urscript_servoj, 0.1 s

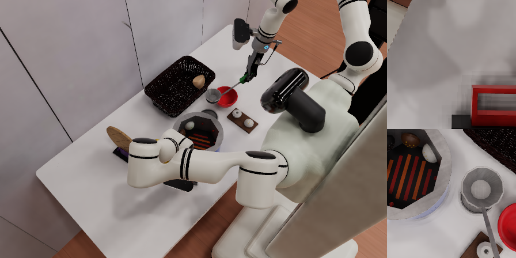R joints 80 46 44 111 -72 76 29, 290 -159 301, 13 11 -99, 64 -77 0, 18. L joints -63 -71 -1 -99 114 -32 163, 273 180 51, 7 -16 -98, 90 43 -1, 44. Camera -96 540 1202, 36 -39 -85, -74 -68 0
servoj([1.3973, 0.7975, 0.7663, 1.9323, -1.2645, 1.3336, 0.5120]) # right
rq_move(181) # right
servoj([-1.0931, -1.2462, -0.0171, -1.7207, 1.9811, -0.5653, 2.8379]) # left
rq_move(73) # left

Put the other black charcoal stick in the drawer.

rq_move(255) # right
servoj([-1.0846, -1.2637, -0.0139, -1.7048, 1.9941, -0.5614, 2.8327]) # left
rq_move(18) # left
